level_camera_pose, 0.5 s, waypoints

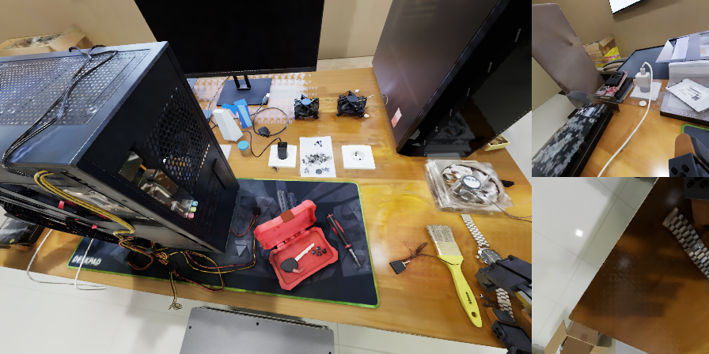R 384 481 -4, 9 98 17, -24 19 -95, 37, tips -97 -77 145, -95 -112 147, -71 -131 147, -37 -90 42, -19 -109 34. L -562 386 299, -41 70 59, 61 -27 75, 97, tips -95 63 158, -137 165 150, -113 186 147, -37 90 43, -19 109 34. Camera 499, -11 84 53, 99 12 0
R596620249509598517476519405037t500500500i500500500m500500500r500500500l500500500 L359597325459570559561473575097t500500500i500500500m500500500r500500500l500500500

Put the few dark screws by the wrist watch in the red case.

R595622250509598517476519405029t501498498i505507498m505507498r500500501 L359597325459570559561473575096
